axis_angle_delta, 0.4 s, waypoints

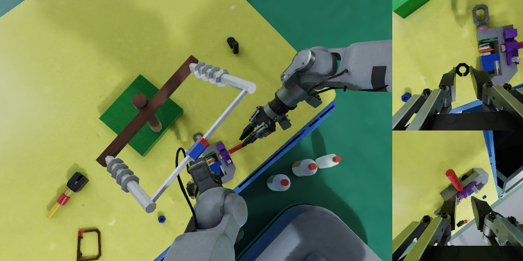R 471 -109 73, -2 75 -66, -70 46 55, 25. L 478 66 90, 25 -6 -97, -33 -94 -2, 22. Camera 463 91 957, 14 -13 -98, -67 -74 0

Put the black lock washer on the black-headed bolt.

right position: 0.0 0.4 0.0; rotation: 0.49 0.73 -0.48 14.2; gripper: 2.6
left position: -2.3 -8.4 1.2; rotation: -0.23 0.09 0.97 2.7; gripper: 0.0
